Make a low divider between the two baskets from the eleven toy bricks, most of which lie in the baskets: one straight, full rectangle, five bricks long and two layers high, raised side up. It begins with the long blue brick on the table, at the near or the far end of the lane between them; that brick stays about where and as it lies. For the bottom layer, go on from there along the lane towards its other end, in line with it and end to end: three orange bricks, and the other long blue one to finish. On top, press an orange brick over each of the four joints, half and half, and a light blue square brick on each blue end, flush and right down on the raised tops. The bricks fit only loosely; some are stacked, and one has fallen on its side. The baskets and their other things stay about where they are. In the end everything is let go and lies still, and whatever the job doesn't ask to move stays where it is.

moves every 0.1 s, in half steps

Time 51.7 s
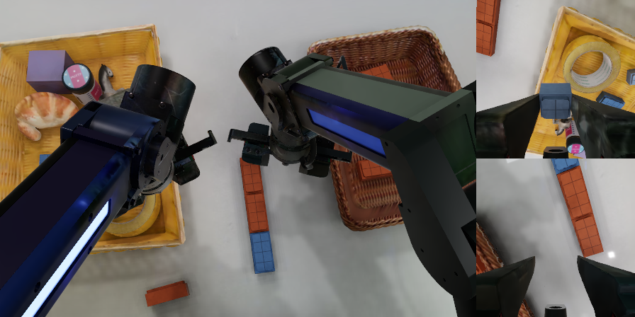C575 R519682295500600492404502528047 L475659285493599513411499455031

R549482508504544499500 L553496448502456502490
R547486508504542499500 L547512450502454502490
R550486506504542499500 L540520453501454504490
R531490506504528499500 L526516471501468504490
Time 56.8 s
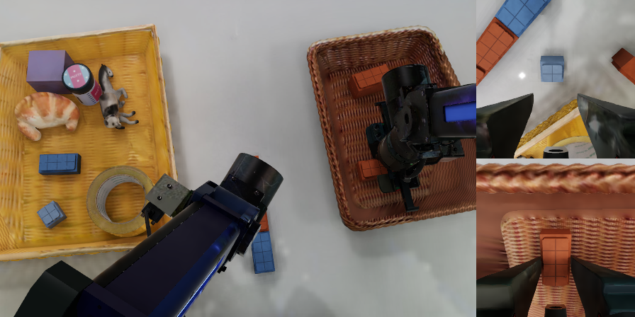C575 R559696297500600499487501599031 L488682271483598509439497421046

L461432519501488506500
L452446530505486509500
L443464533505484511500
L435474534505480511500
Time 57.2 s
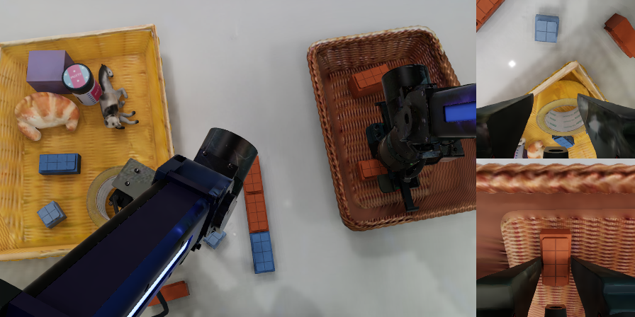C575 R559696297500600499487501599031 L477675276476597509447495415046

L433478536507480511500
L433484536507480511500
L433488538506480513500
L431494537506480513500
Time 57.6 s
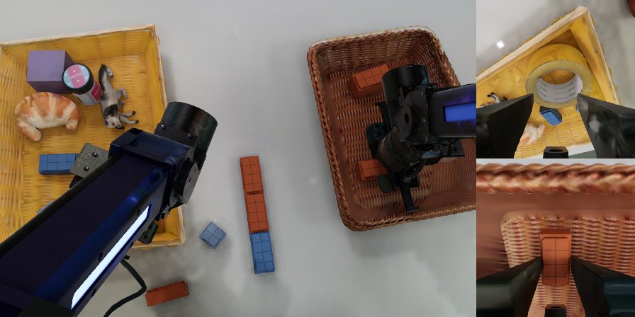C575 R559696297500600499487501599031 L464672283467594509459495409046

L431500533504480513500
L431500535504480513500
L431502535504480513500
L431506533504480513500
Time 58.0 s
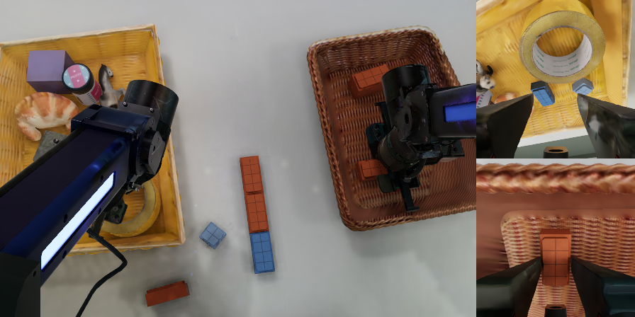C575 R559696297500600499487501599031 L450673290458591507472494404046

L433508534504480513500
L433512534504480513500
L433514534506480513500
L433516534506480513500
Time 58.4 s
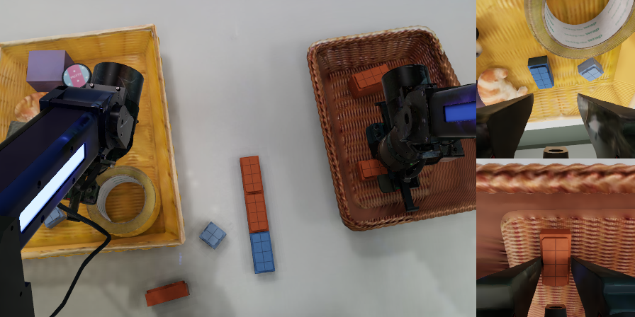C575 R559696297500600499487501599031 L437676296450587503486496401046

L440522530504482513500
L448526526503484510500
L457526519503488508500
L474516513501492504500
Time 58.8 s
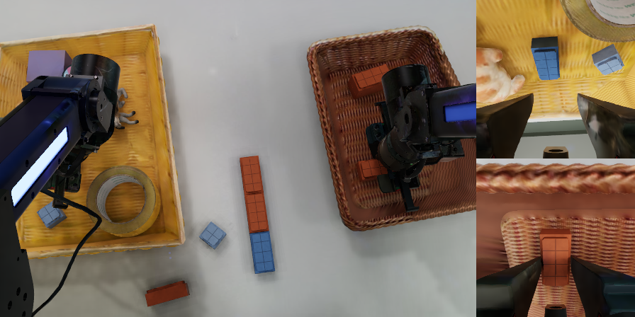C575 R559696297500600499487501599031 L427681300444583500495497400046

L484516512502494502500
L491518511502496502500
L489520507
L489516507502496502500
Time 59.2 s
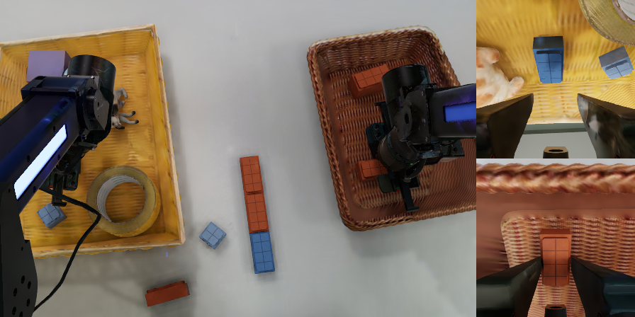C575 R559696297500600499487501599031 L425685301443582498498497400046

L493512509
L497508508
L499508506
L499512506
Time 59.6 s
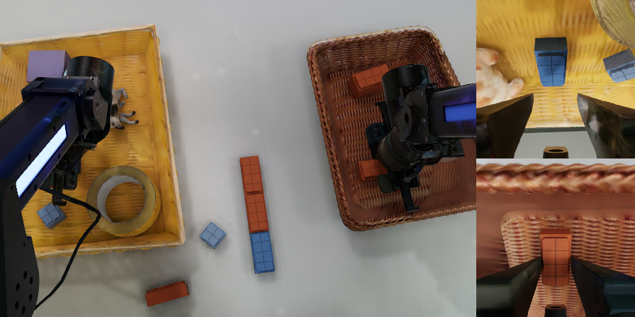C575 R559696297500600499487501599031 L424687302443582498499497400046

L499514506
L501512506
L501504508
L501500506
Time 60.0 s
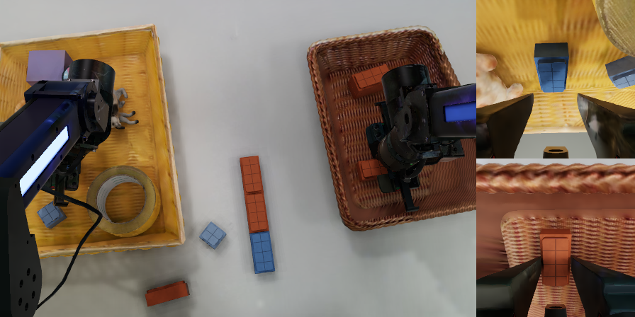C575 R559696297500600499487501599031 L424689302443582498499497400046

L501498506
L501498504
L501498504
L501500504
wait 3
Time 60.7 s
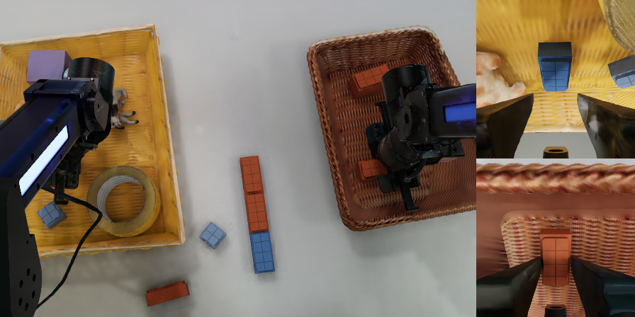C575 R559696297500600499487501599031 L424689302443582499499498400046

hold
R498480502 L500514500
R496458501500496500490 L500526502
R483438506500486500490 L500532500
R471430508500476500490 L500528500
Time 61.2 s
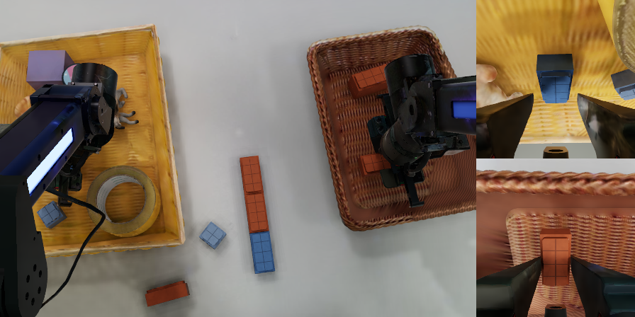C575 R557688298500600500483500599031 L424693302443582499499498400046

R469444506498476500490 L500520502
R462450511498470500490 L500516502
R454454512498462500490 L500514502
R443454517500454500490 L500508500502500500493
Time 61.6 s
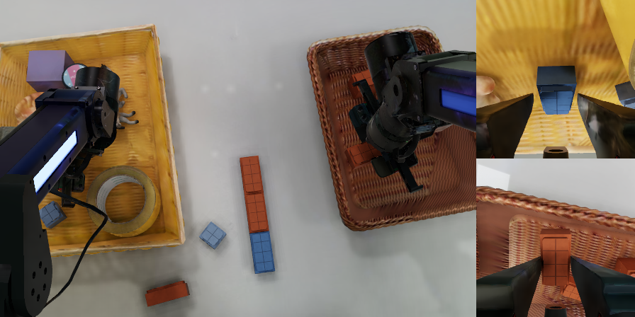C575 R550679300500600499464501593031 L424696303443582499499498400045

R443460519500454500490 L500504500500500500493
R445470517500454500490 L500500500500500500460
R447476517500454500490 L500498500500500500460
R445484517498452500490 L500500498500500500470
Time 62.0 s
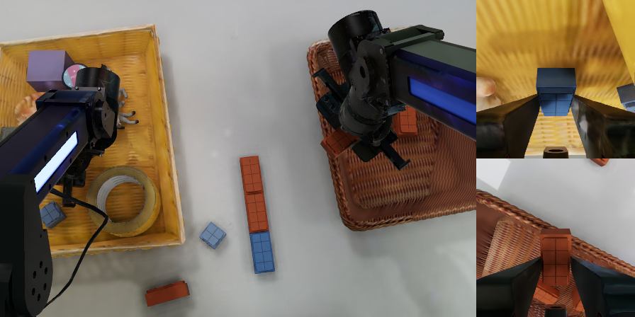C575 R539674304500600500440500580031 L424697303443582499499499400031

R445488517498452500490 L500500498500500500470
R445494517498452500490 L500500498500500500470
R445498517500454500490
R445502517500454500490
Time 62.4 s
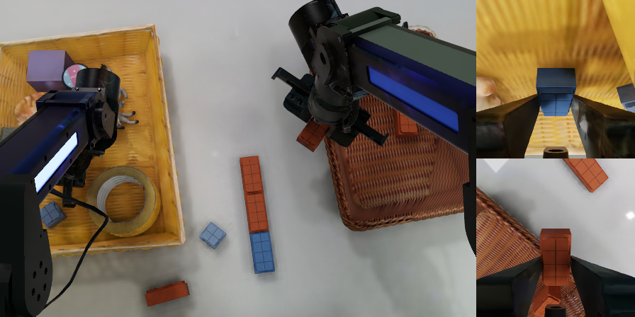C575 R529673308500600500420500559031 L424697303442582500499499400031

R443506519500452500490
R443510519500452500490
R443514517500452500490
R445520517500454500490
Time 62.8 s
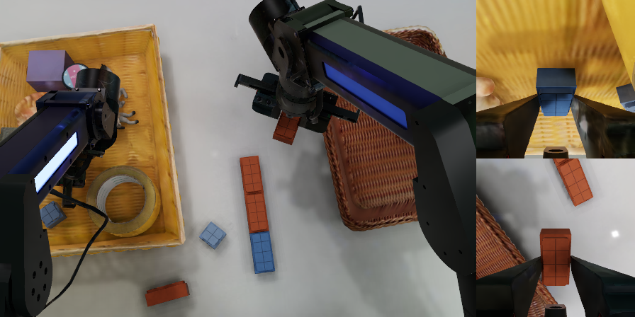C575 R519675312501600500406500534031 L424697303442582500499499400031

R445524519500454500490
R443534519498452500490
R443540519498452500490
R448552513500456500490
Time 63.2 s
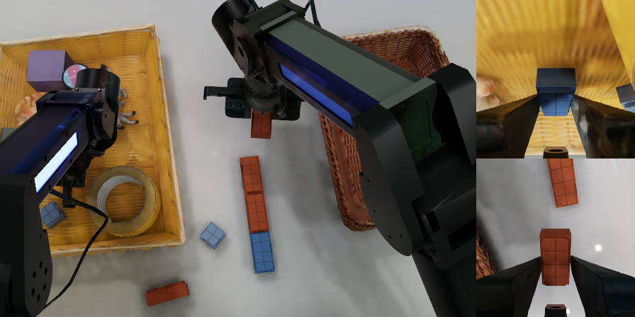C575 R509682316501600500400501506031 L424697303442582499499499400031

R458556511500464500490
R471544508500476500490
R481538508500486502490
R487534506502490502490
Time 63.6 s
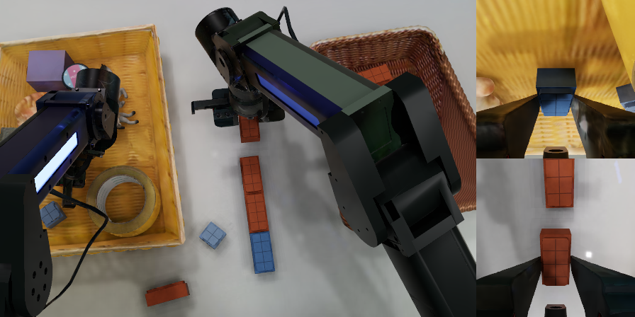C575 R505690317502600500400502493031 L424697303442582499499499400031

R488534502502492502490
R487524504
R488514498
R491508493
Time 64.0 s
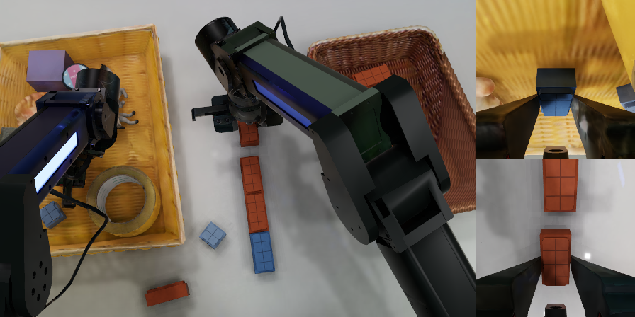C575 R505695316502600499400502491031 L424697303442582499499499400031

R492508487
R491500491
R489498494
R491496493
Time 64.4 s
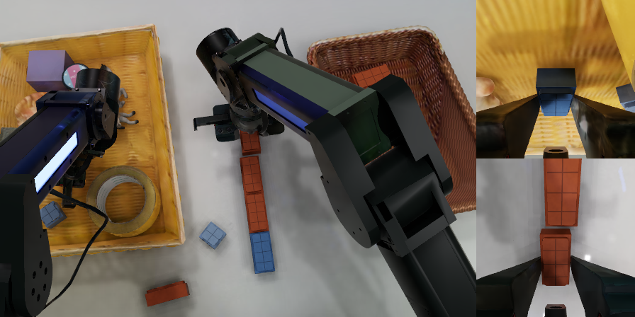C575 R506697313503600499401502490031 L424697303442582499499499400031

R491496495
R490496499
R490496503
R489494505
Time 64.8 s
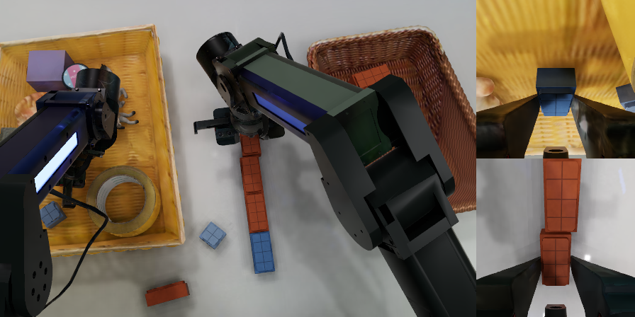C575 R506697312502600499401502490031 L424697303442582499499499400031

R489494505
R489494505
R491494505
R494496503
R496498501
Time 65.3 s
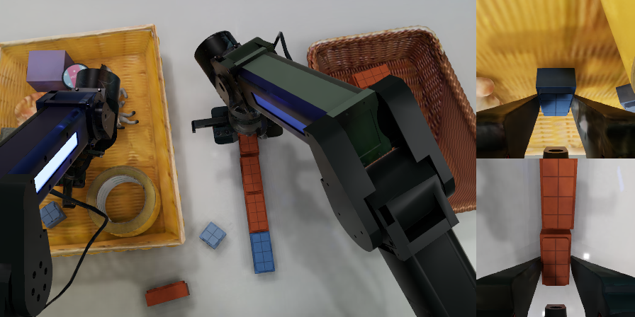C575 R505696312502600500401502490031 L424697303442582499499499400031

hold
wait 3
R500500498
R501500496
R501502494
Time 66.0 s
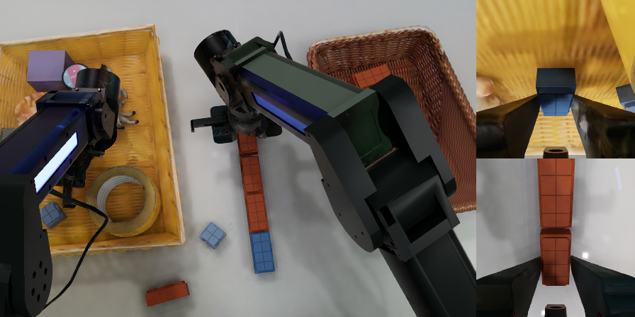C575 R504696312501600501401501490031 L424697303442582499499499400031

R501504492
R501506494
R503506494
R502508496
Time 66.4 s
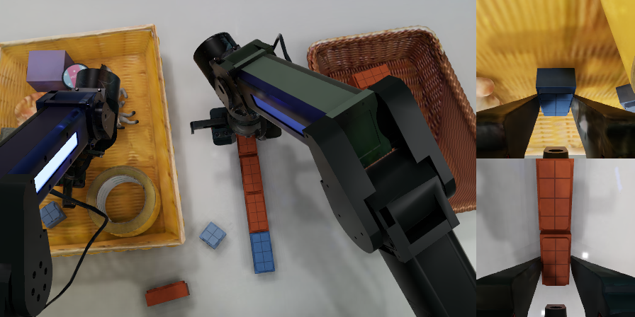C575 R504696312501600501401501490031 L424697303442582499499499400031

R502510496
R502508496
R502508496
R502508496
R503508494
R503508494
R502508496
R502506496
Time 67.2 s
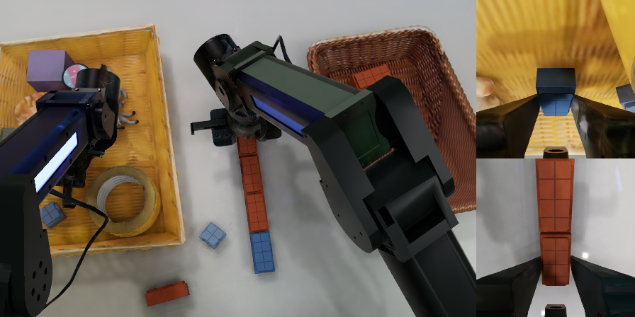C575 R504697312501600501401501490031 L424697303442582499499499400031

R502502498
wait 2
R502502500500502500517 L506480503500502500490
R500502500500502500517 L510460503500506500490
R502500500500500500515 L526444514500516502490
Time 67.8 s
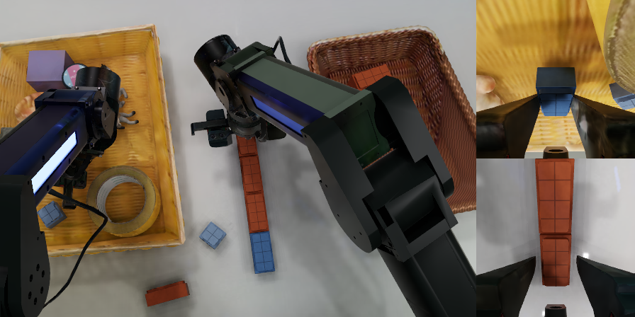C575 R504697311501600500400501491046 L426693302445583500498498400031

R502500500 L541436527501526506490
L535450523501524506490
R502480500 L541460524501528506490
R504462499 L550464531501534506490
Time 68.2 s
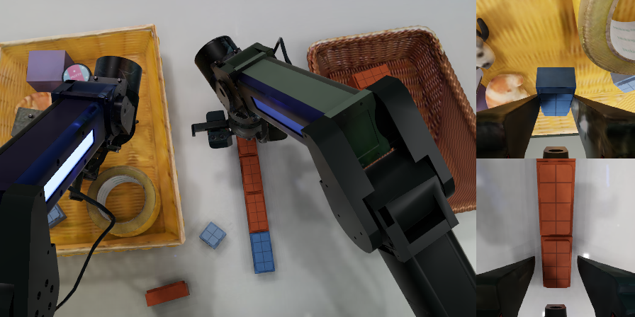C575 R504696311501600500400501491047 L435686306446583508482498402031

R504460501 L541468529503530506490
R519452492502494500500 L544470532503530506490
R539448479504490501500 L546474532503532506490
R539446483506490503500 L544476532503530504490
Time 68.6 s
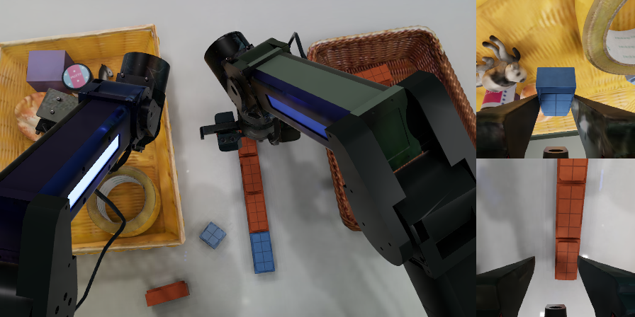C575 R509688307501600500401501487047 L445683309448583518463497407031

R542460487510488503500 L544476532505528505490
R553474477510484503500 L543480530505528505490
R565478468510482503500 L545480530505530505490
R542482485510486503500 L531482526505520505490
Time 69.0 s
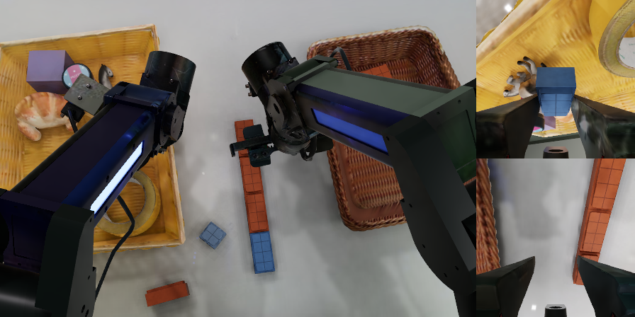C575 R520683301499600504402500479047 L454682313452584527448498415031

R538484489512486504500 L529482528505520505490
R549486478512482504500 L535482529505524505490
R564484472510482503500 L548484532505528505490
R542486487510486503500 L535484529505520505490
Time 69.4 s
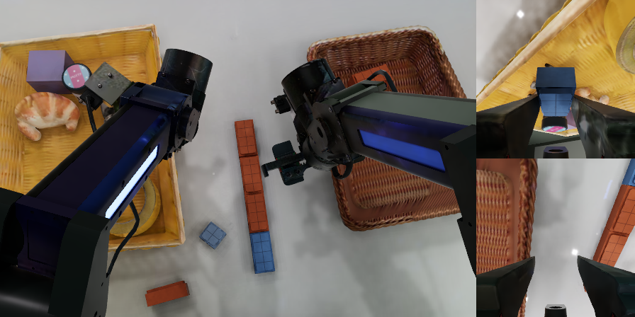C575 R530682296498600508404500471047 L461680316457584534436498423031

R536480487510486503500 L538486531505524505490
R545472480510482503500 L545492530503530504490
R547472480510484503500 L547494530503528504490
R538468485510486503500 L554496533505532505490
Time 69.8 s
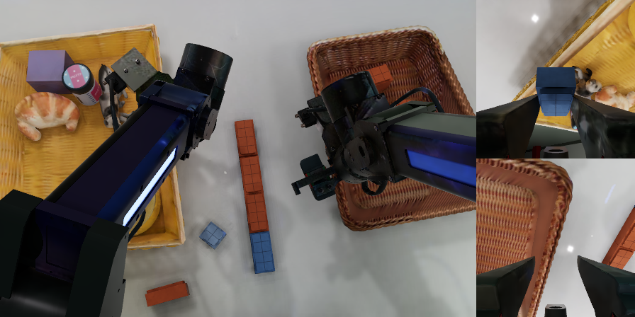C575 R538678291496599512407501463047 L470680320464584541424499435031

R532464486508488503500 L564498537505536505490
R521470493506492503500 L547496530505528505490
R513478494504492502500 L548498530505530505490
R511480491502494502500 L556502535505534505490
